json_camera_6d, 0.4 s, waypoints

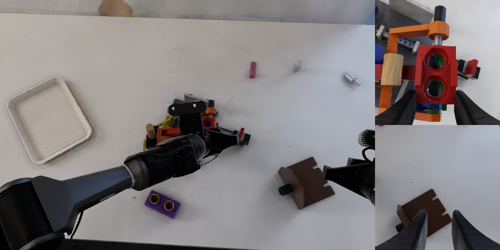R 326 77 646, 14 -21 97, 98 14 -11, 23. L 45 32 802, 26 -9 96, 96 -10 -27, 38. Camera 873, -2 -43 -90
{"right": {"position": [0.326, 0.077, 0.646], "rotation": [0.113, -0.967, -0.230, 0.984, 0.141, -0.106], "gripper": 0.023}, "left": {"position": [0.045, 0.032, 0.802], "rotation": [-0.123, -0.991, -0.058, 0.956, -0.103, -0.273], "gripper": 0.038}}

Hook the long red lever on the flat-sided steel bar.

{"right": {"position": [0.326, 0.077, 0.646], "rotation": [0.113, -0.966, -0.230, 0.984, 0.141, -0.106], "gripper": 0.022}, "left": {"position": [0.048, 0.037, 0.808], "rotation": [-0.077, -0.995, -0.066, 0.973, -0.060, -0.222], "gripper": 0.000}}
